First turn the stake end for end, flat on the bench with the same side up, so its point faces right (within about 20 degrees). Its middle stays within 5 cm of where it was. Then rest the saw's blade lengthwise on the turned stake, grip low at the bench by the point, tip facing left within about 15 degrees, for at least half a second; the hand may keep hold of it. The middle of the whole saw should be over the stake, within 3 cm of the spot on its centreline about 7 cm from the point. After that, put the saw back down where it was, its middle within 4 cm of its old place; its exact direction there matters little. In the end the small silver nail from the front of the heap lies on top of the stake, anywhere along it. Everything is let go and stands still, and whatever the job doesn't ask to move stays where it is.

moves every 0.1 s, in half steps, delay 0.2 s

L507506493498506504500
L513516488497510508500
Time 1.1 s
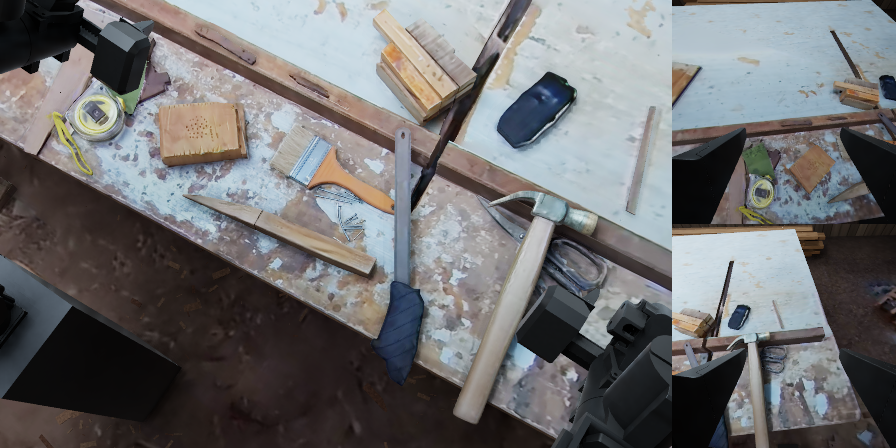C574 R571692285539565564585502447087 L441693369542566563583500444086

L531530471497524517492
L544542459495534524492
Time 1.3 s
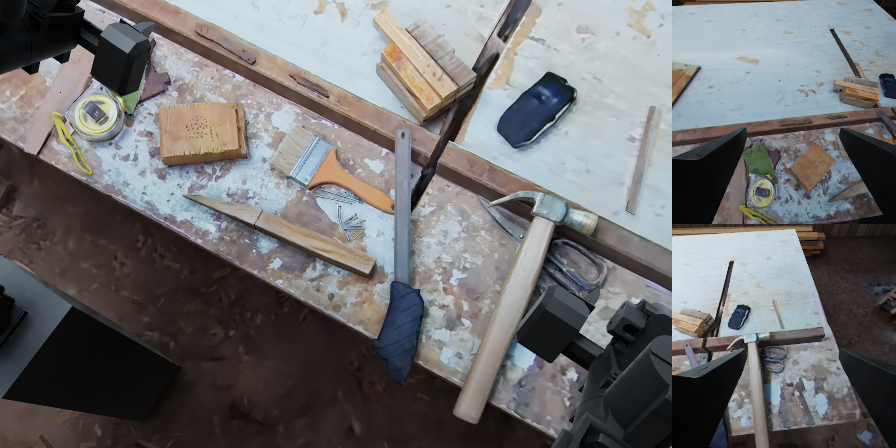C574 R571692285539566564585502447086 L442694368542567561581502442086

L562564441489548535491
L573574431488558542500
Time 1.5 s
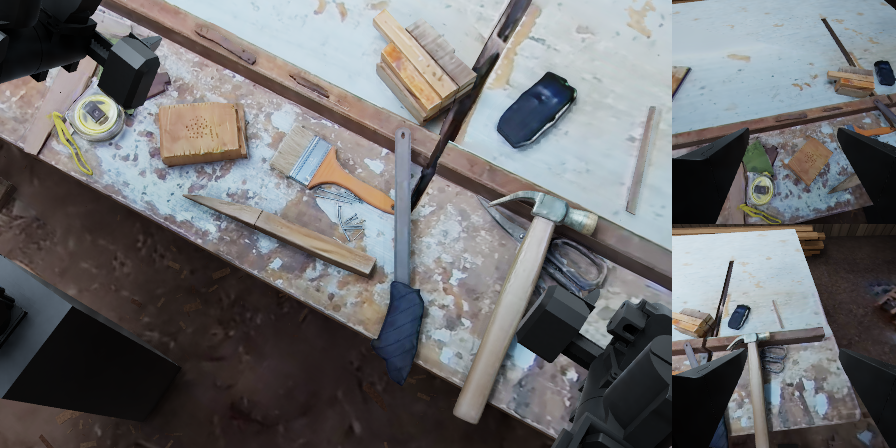C574 R571692285539566564585502447086 L446698364543571555573507432075

L579582423487564545491
L580586422487564545500
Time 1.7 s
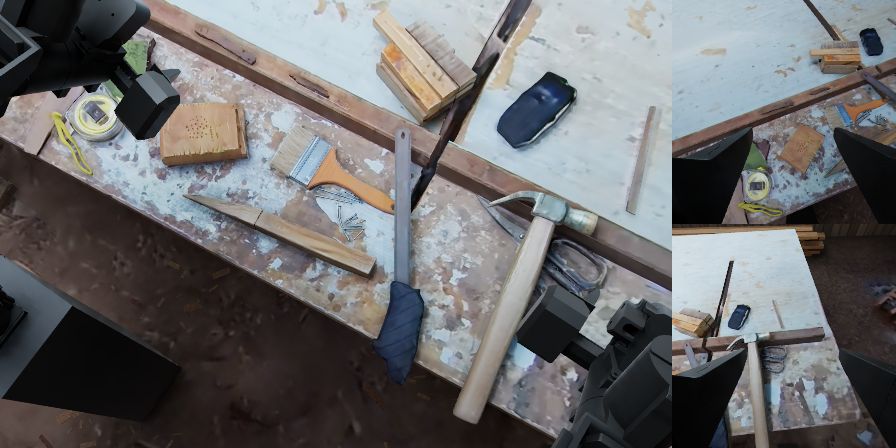C574 R571692285539566564585502447086 L453705357543580543557513419069

L580586422489564546493
L579586423489566546500
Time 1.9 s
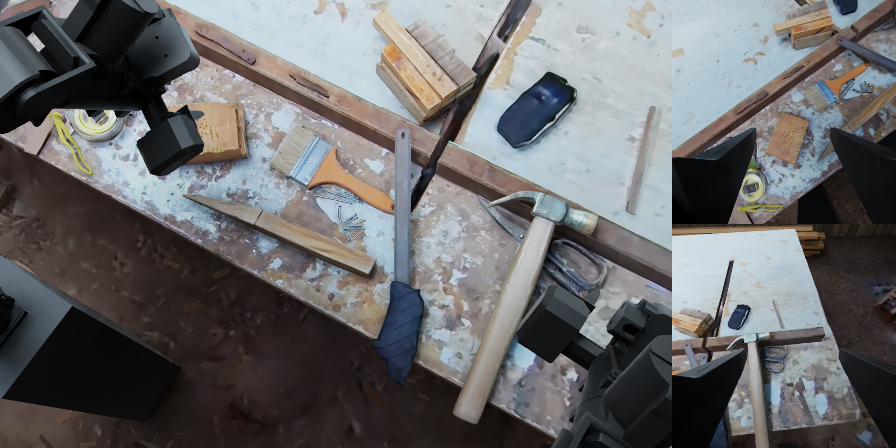C574 R571692285539566564585502447086 L460713348538588529535516408063

L576586426489564544495
L574586427489562544500
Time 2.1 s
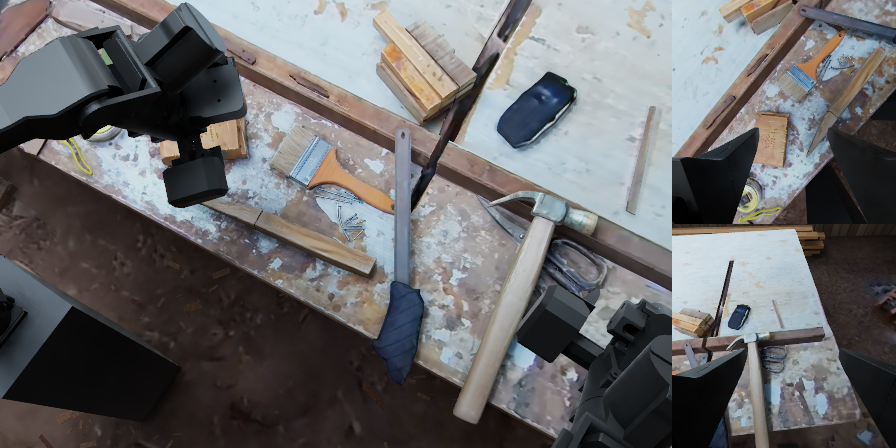C574 R571692285539566564585502447086 L468722341529594518510516402058

L564576437490552537500
L554570449493544531500
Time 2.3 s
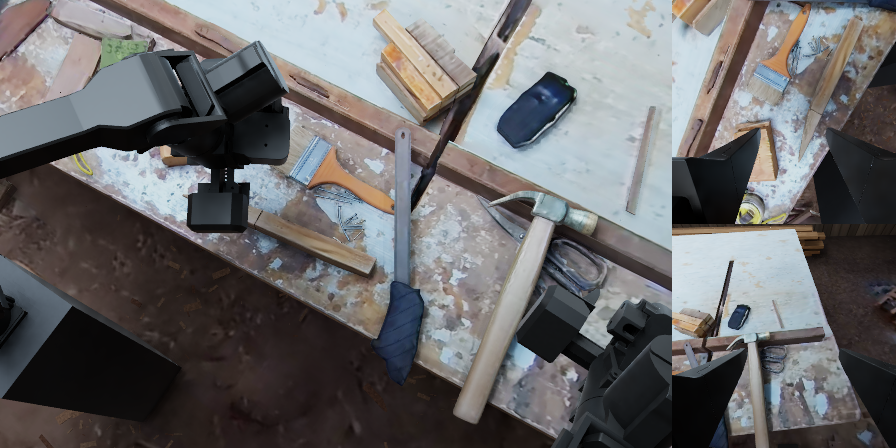C574 R571692285539566564585502447086 L475730333517598509487512402055

L538558467495530521500
L526546475495522515500
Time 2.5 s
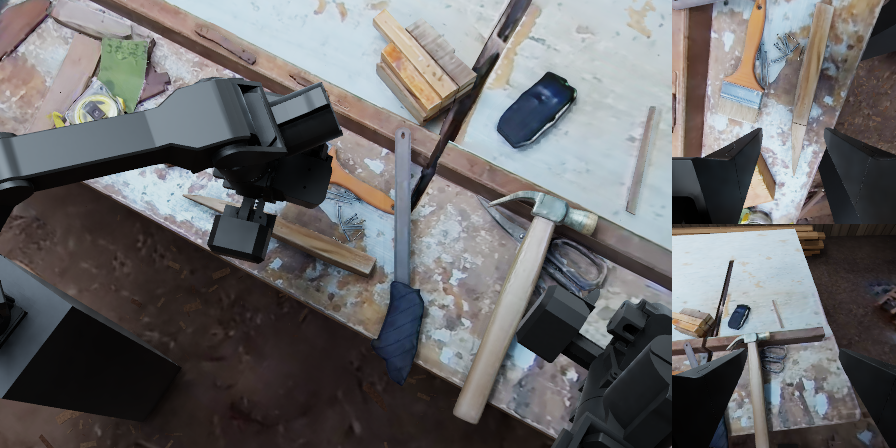C574 R571692285539566564585502447086 L481737328508600504470506405057

L513530488497510508500
L504518496
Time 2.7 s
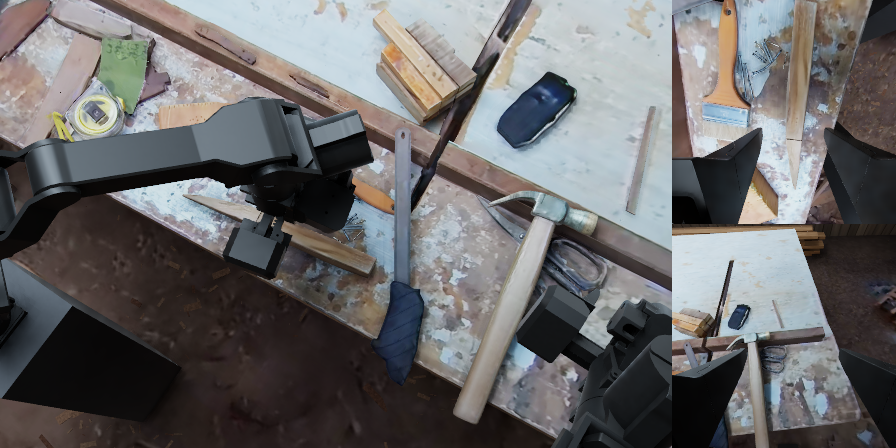C574 R571692285539566564585502447086 L483741326503600503463504407057

L501510499
L499506499
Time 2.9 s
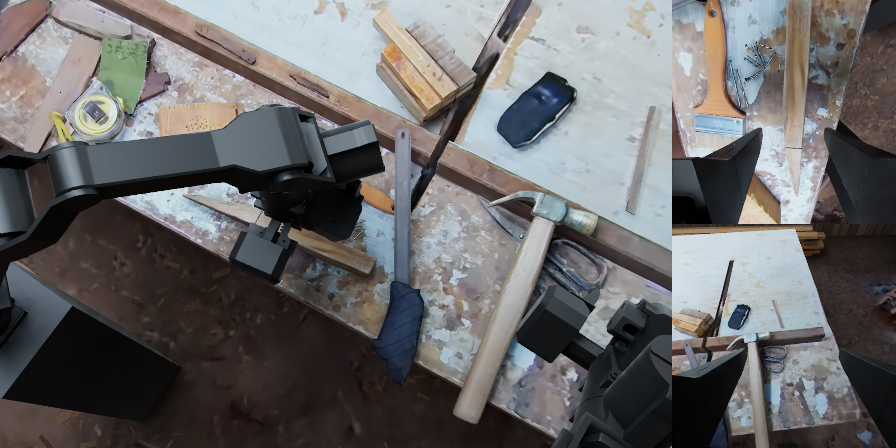C574 R571692285539566564585502447086 L484744325501600502460502408057

hold
hold
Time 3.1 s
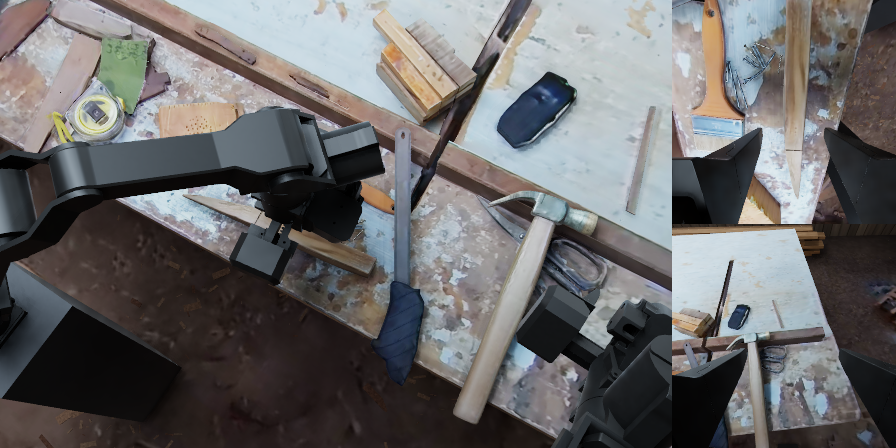C574 R571692285539566564585502447086 L484744325501600502460502408057

hold
L497516500
L494532497
L494550497
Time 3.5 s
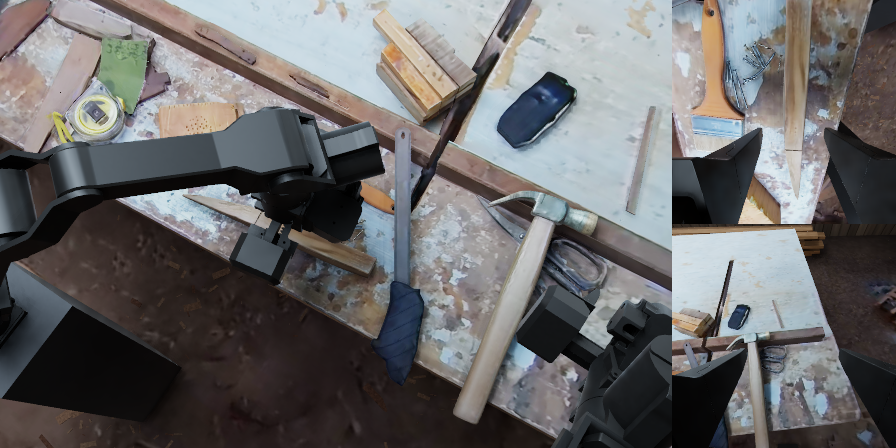C574 R571692285539566564585502447086 L483745325501600502460502408057

L496560498
L500552500
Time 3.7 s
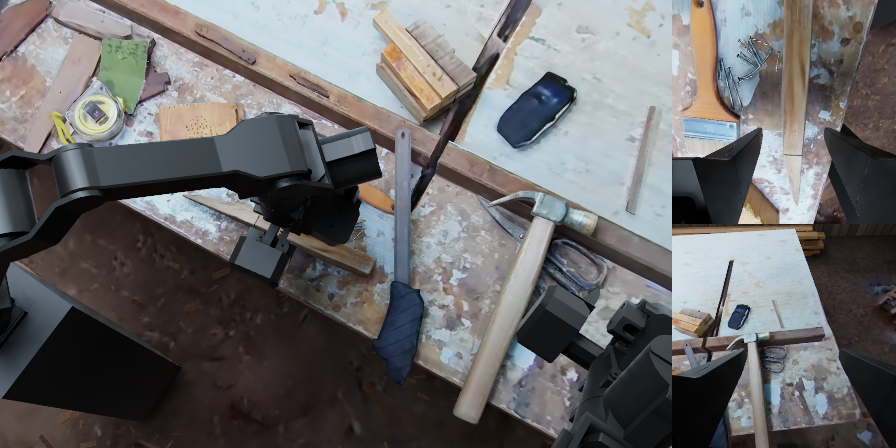C574 R571692285539566564585502447086 L483750324501600502460502408057

L500538500
L500520500499500499460
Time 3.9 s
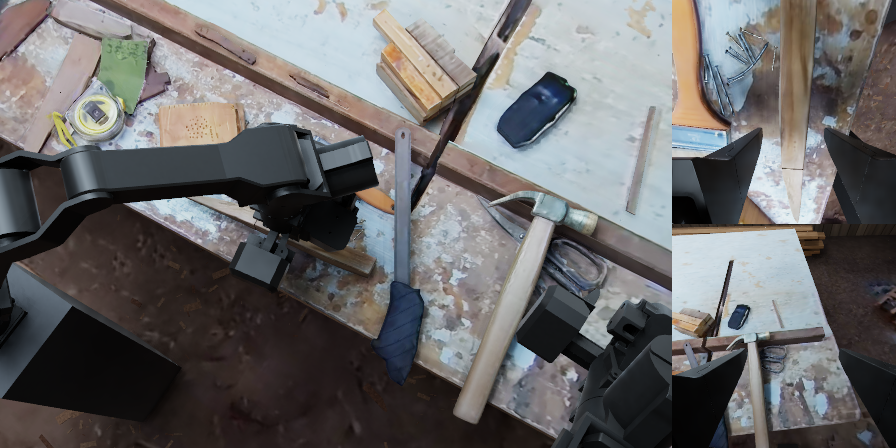C574 R571692285539566564585502447086 L482756324501600502460502408057

L500508500499500499460
L501502499500500500460
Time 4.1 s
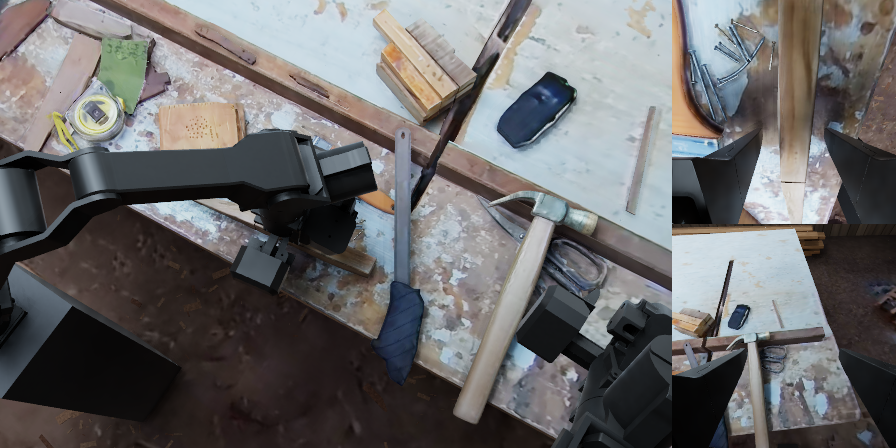C574 R571692285539566564585502447086 L482757324501600502460502408050

L500498500500500500476
L500498500500500500478
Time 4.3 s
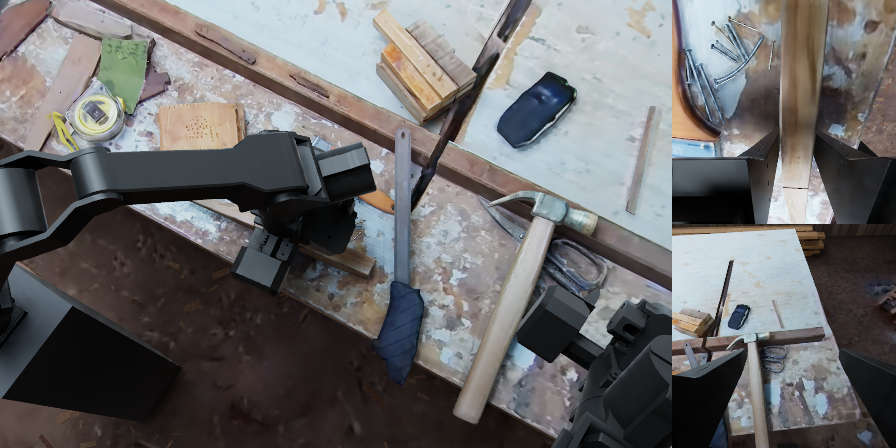C574 R571692285539566564585502447086 L482758324501600501461502408024

L501500499500500500478
L500500500500500500478
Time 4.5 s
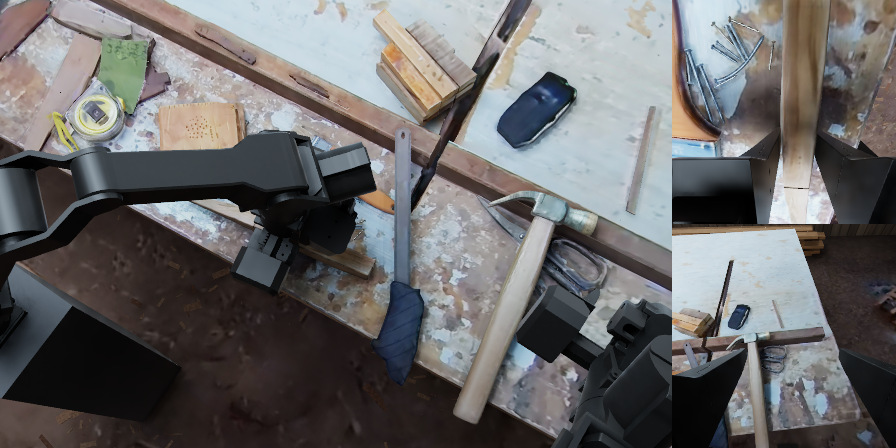C574 R571692285539566564585502447086 L482758324501600501461502408023

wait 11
L500488500
L500476500
L500454500501498499490
L499440499501496499490
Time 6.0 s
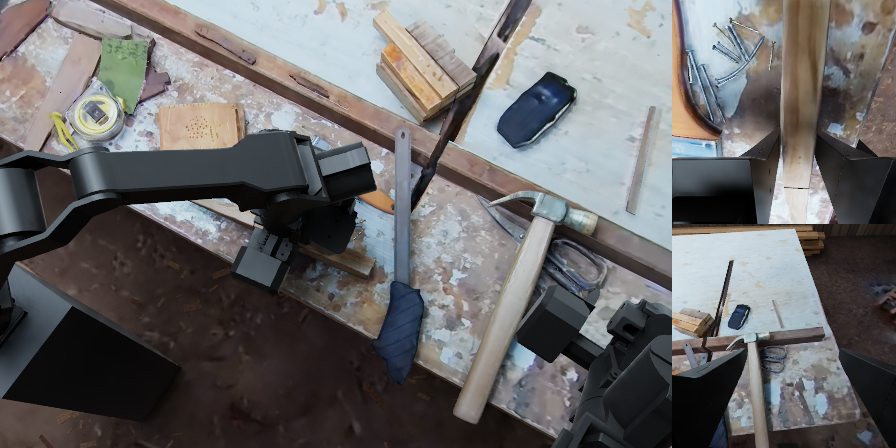C574 R571692285539566564585502447086 L482756324501600501461502408023

L497436500500482500490
L499442501497468500490
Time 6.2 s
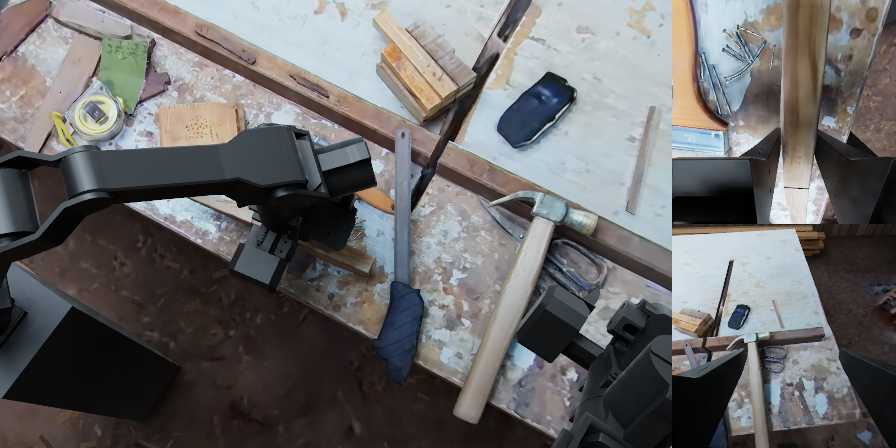C574 R571692285539566564585502447086 L482750324502600501462502408023

L497464500497444500490
L494482500499428499490
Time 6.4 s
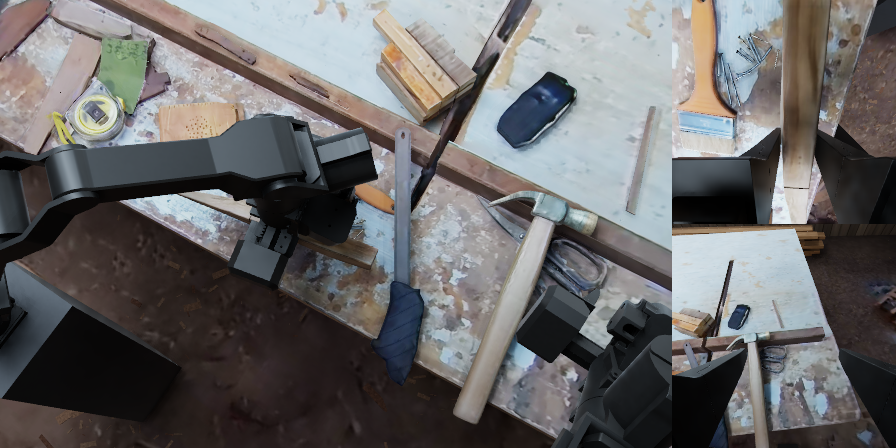C574 R571692285539566564585502447086 L482745324501600501468502405023

L490496498499406499490
L487498498496392498490
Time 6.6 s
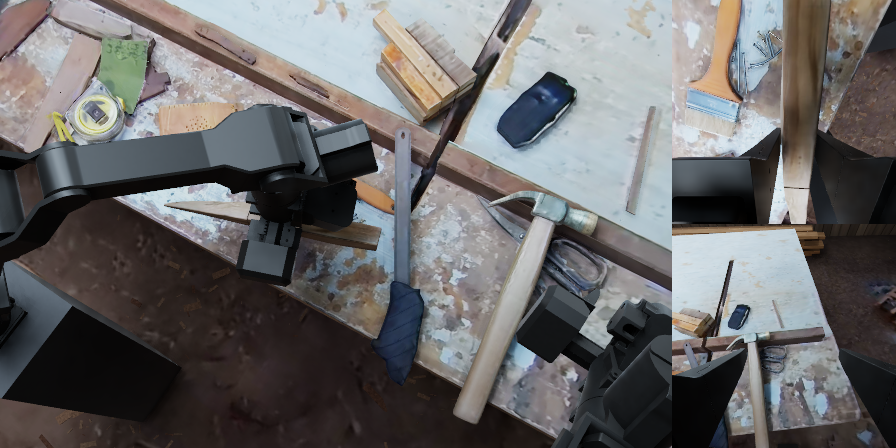C574 R571692285539566564585502447086 L482742324501600502496502400023

L487500498496382498490
L484500498496380498490
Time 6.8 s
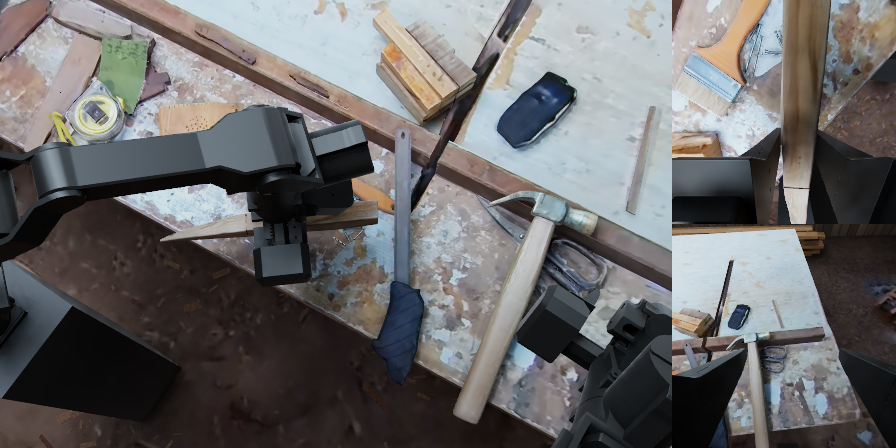C574 R571692285539566564585502447086 L480742323500600502532502405023

L486500497496378498490
L484500498496376498490
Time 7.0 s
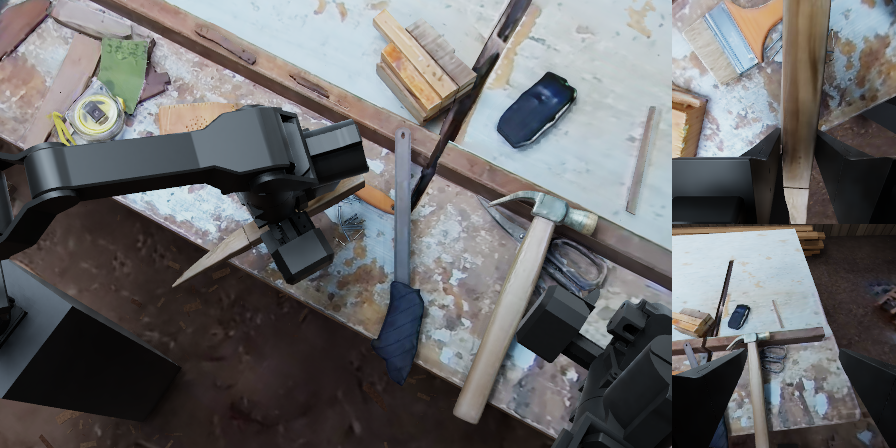C574 R571692285539566564585502447086 L479742323499600502559502419023

L485502495496376498490
L484502498496376498490
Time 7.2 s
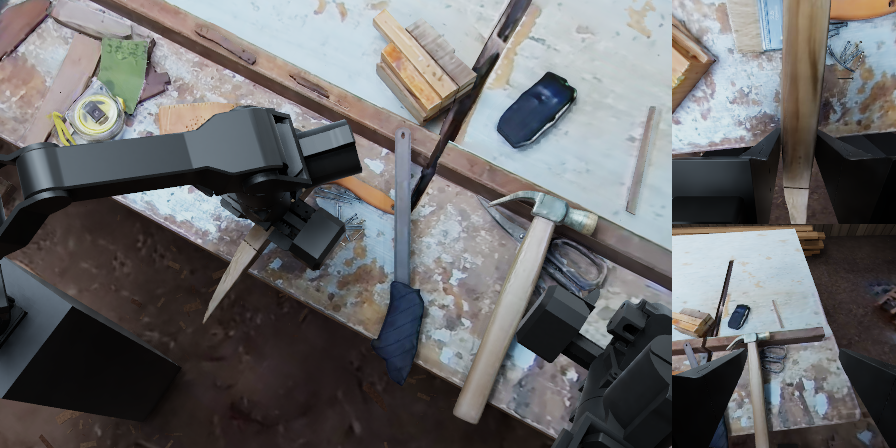C574 R571692285539566564585502447086 L478742323498600501587502451023

L484500498496380498490
L486500497496384498490
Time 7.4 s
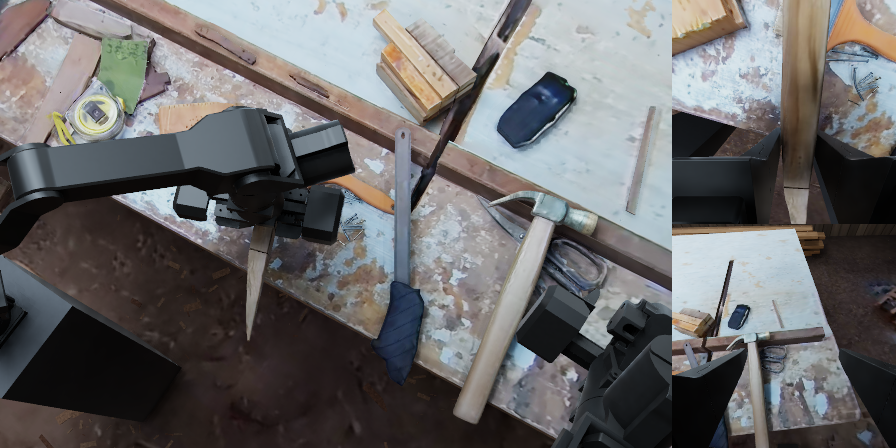C574 R571692285539566564585502447086 L476742322498600500600502504023

L490500498496398498490
L490502498497408500490
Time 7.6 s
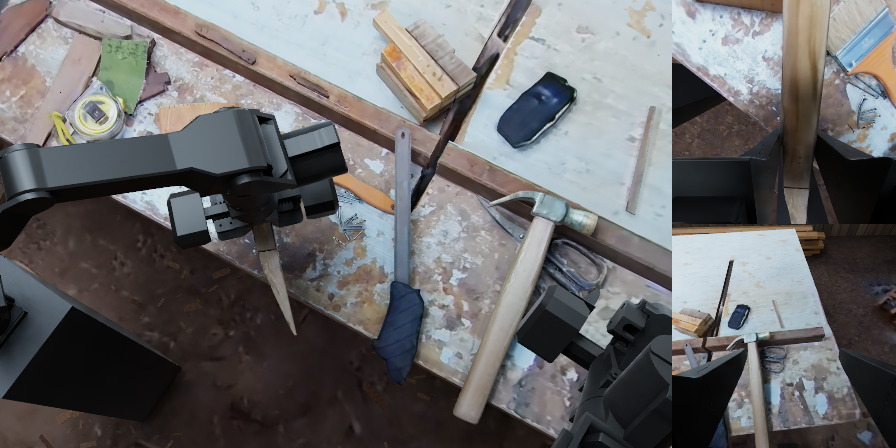C574 R571692285539566564585502447086 L475742322498600500590502543023

L494504500499430499490
L497504500499444499490
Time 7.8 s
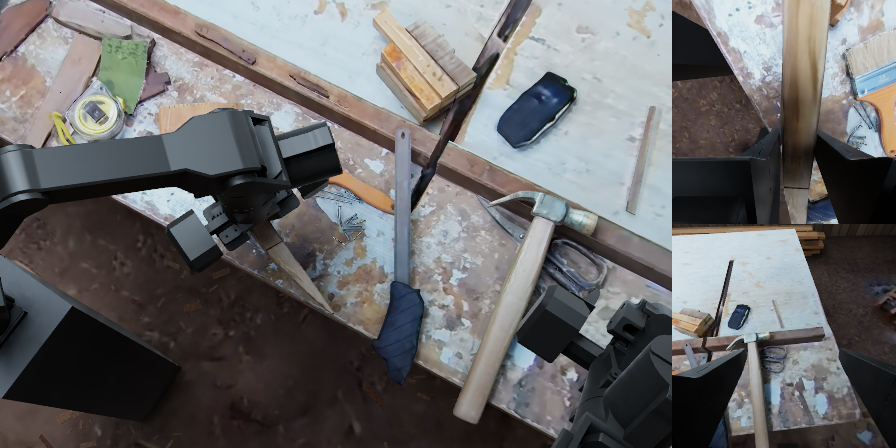C574 R571692285539566564585502447086 L474742322498600499573502569023

L500522500499464499490
L500540500500476500490
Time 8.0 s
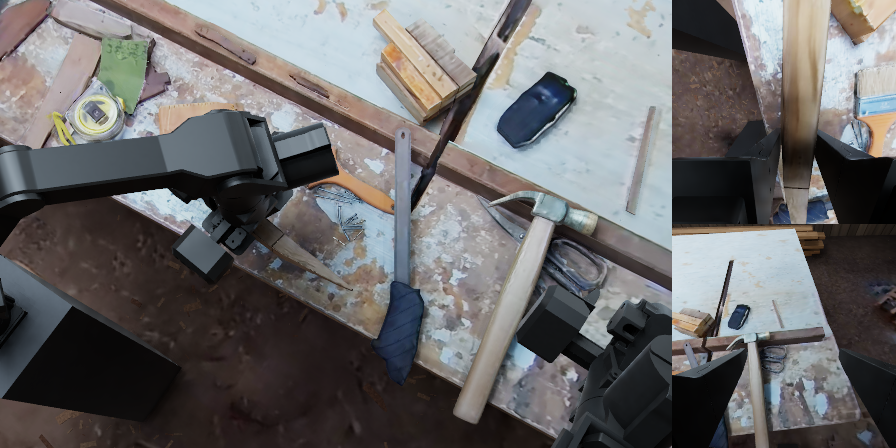C574 R571692285539566564585502447086 L474742322499600499560502580023

L501554501500490500490
L503558503
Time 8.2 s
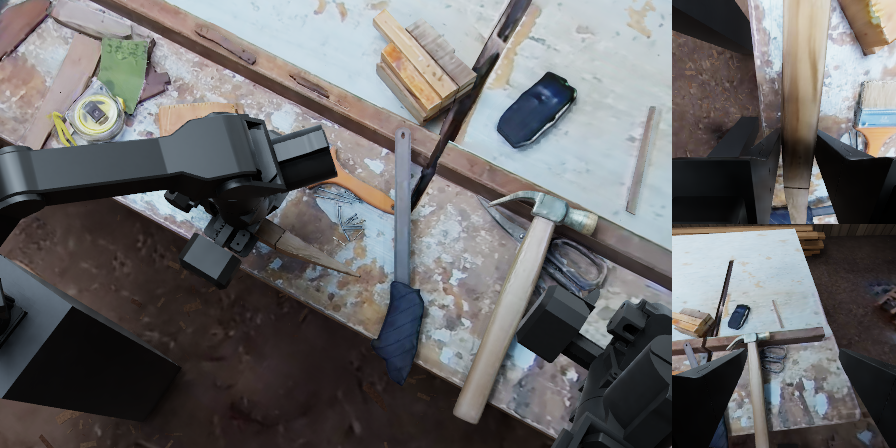C574 R571692285539566564585502447086 L474744322499600498550502586023

L503550500
L501542499
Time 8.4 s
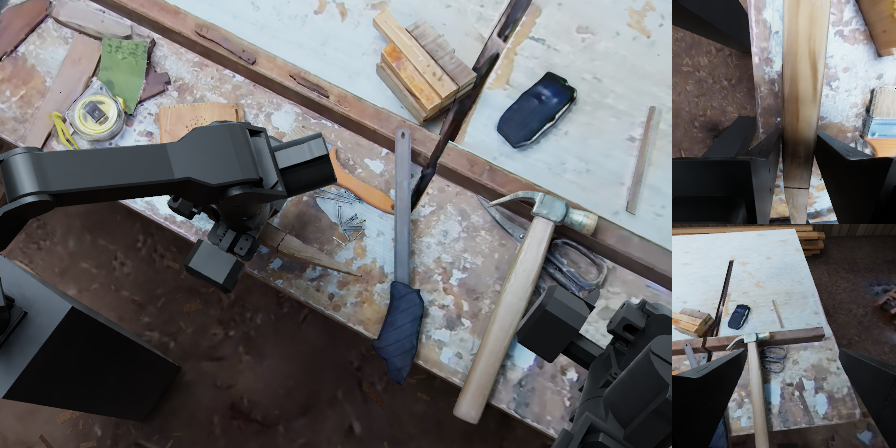C574 R571692285539566564585502447086 L474751322499600499548502588023

L504526502
L501518501
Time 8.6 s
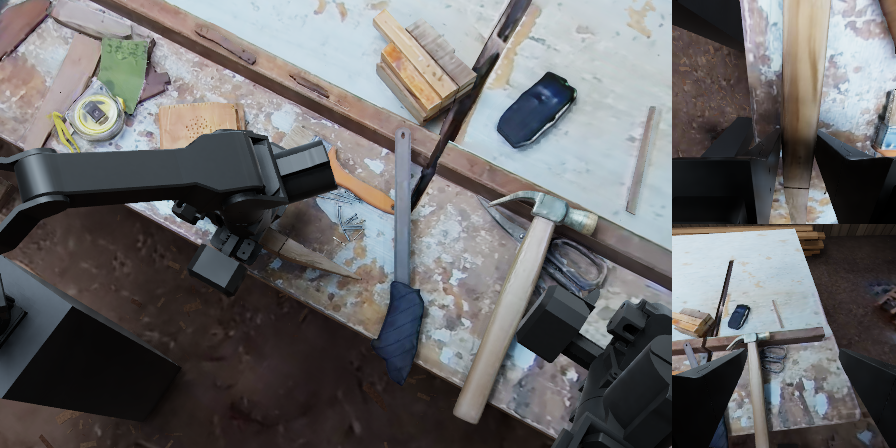C574 R571692285539566564585502447086 L474755322499600498548502588023

L501508501
hold
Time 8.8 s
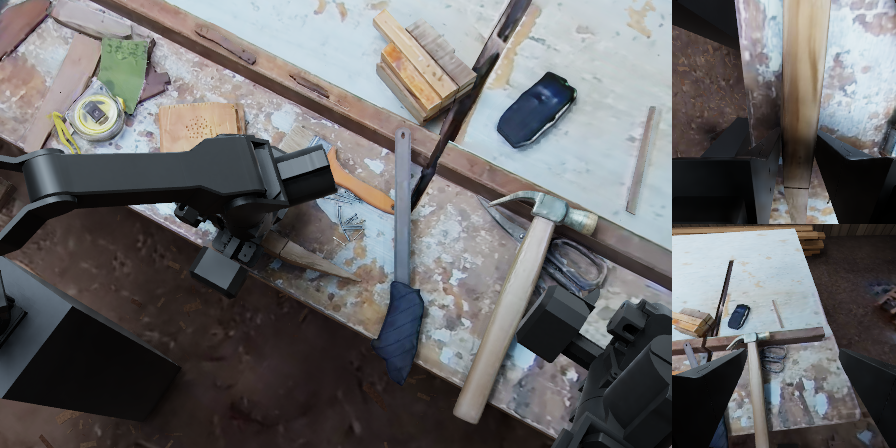C574 R571692285539566564585502447086 L474757322499600499548502588023

hold
hold
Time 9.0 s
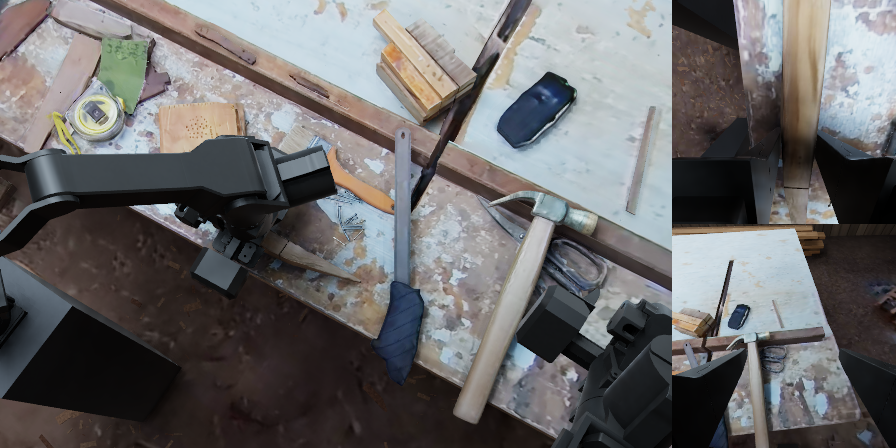C574 R571692285539566564585502447086 L474758322499600499548502588023

L500500500500500500524
L501500501500500500524
L500500500500500500522
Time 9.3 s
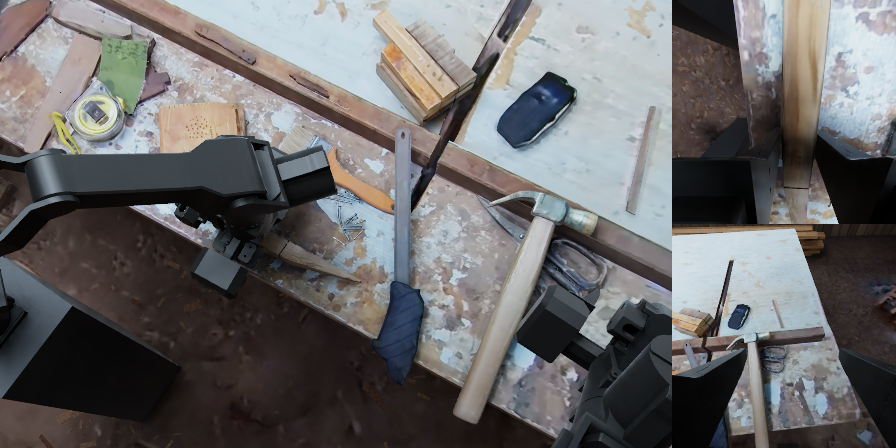C574 R571692285539566564585502447086 L474758322499600499548502588023

hold
hold
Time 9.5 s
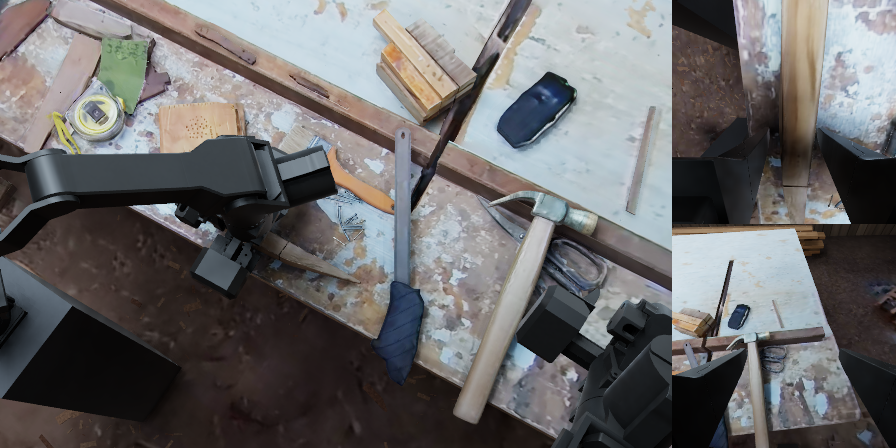C574 R571692285539566564585502447086 L474758322499600499548502588047

hold
hold
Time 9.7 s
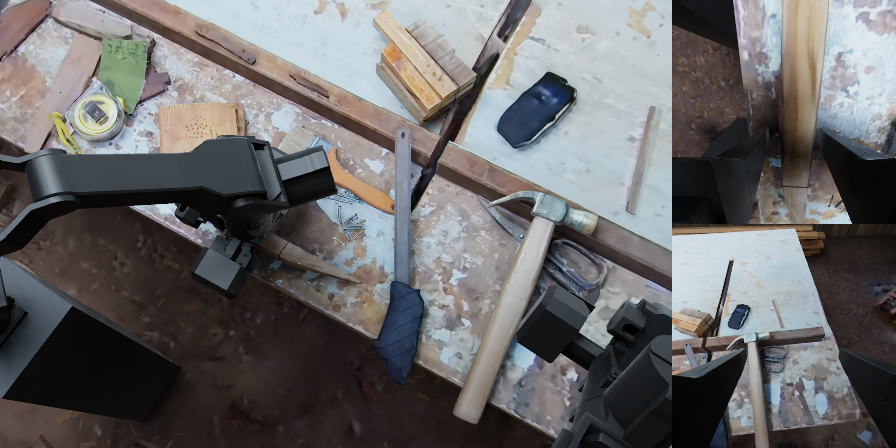C574 R571692285539566564585502447086 L474758322499600499548502588046

R490510504496498501500 L500488500
R480518505490496504500 L500478500
R456546511479492509500 L496450504
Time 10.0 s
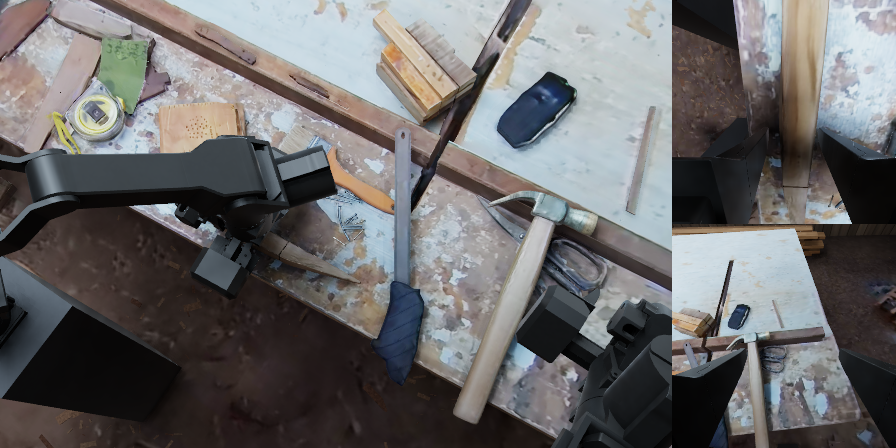C574 R570692285539566564585501447086 L474757322499600499548502588046

R437564518469488513500 L490430510
R413590524460484519493 L479418528500504500500
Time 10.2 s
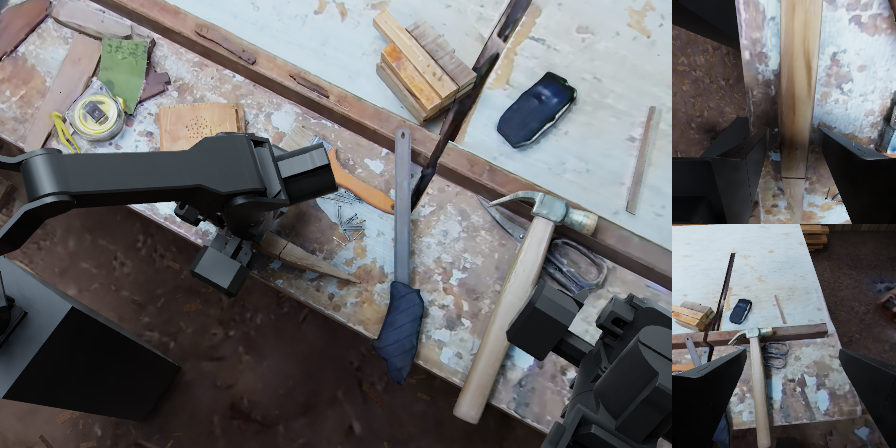C574 R566696286536571561586500449086 L474753322499600499548501588046

R402602527454482521493 L469416540500508500500
R397612528451482521495 L465418550501512499485
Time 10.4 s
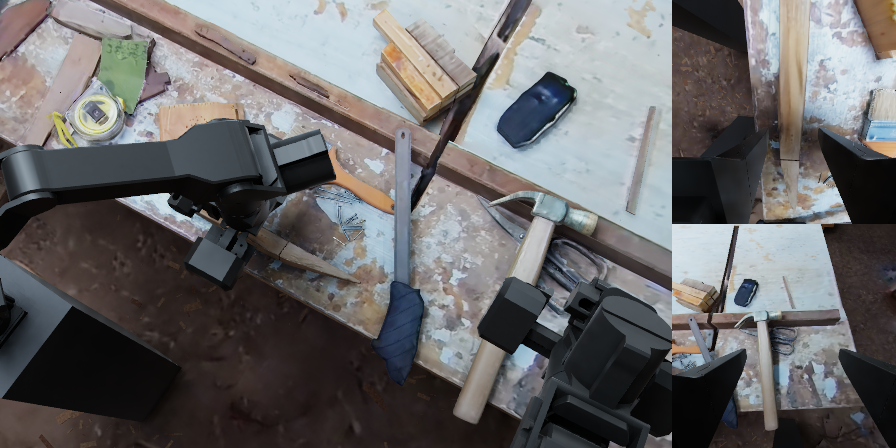C574 R560702288530578555588499453084 L473747324499600499548502588046

R396612530451482521500 L463422551501516501485
R397612528453480520500 L466444551501518501482
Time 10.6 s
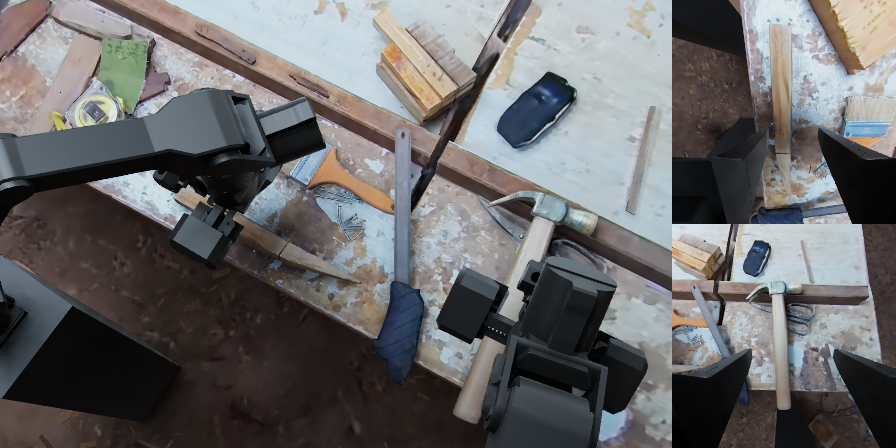C574 R550712290521588543591498459077 L470739329499600499551502586040

R397612528453480520500 L466462549501518501491
R414604526460484519500 L476484533500512500487
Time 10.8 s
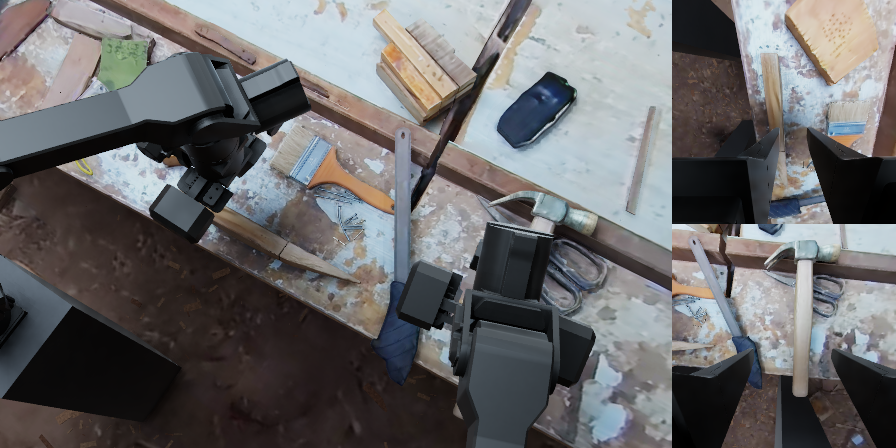C574 R537726293511596524594498467078 L466730335499600499557502582024

R429600521466488516500 L484494524500508500500
R454582513477492511500 L491500508500504500495
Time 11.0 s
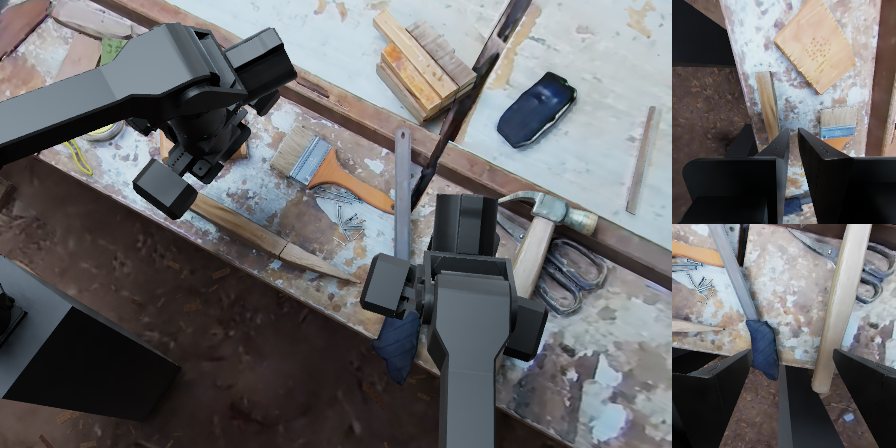C574 R527737295503600509596500473075 L463728339499600499562502579016

R469568508486494505500
R486544505494498503500
